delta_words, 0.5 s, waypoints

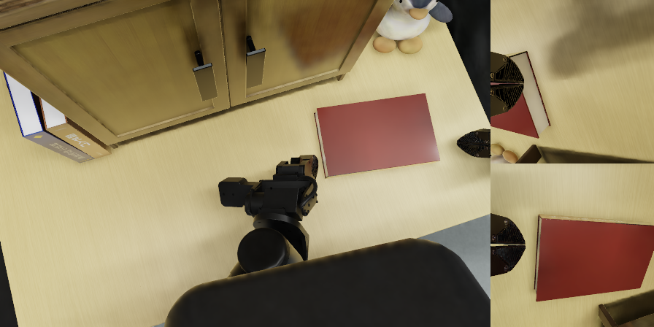R 469 888 211, -49 83 27, -13 -38 92, 0. L 139 887 162, 37 83 43, -13 -41 90, 0. Camera 969, 0 98 18, 100 0 0

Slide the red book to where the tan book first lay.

R left 10 down 45 near 2 tipnear 15 tipright 2 L right 9 down 48 away 1 tipaway 0
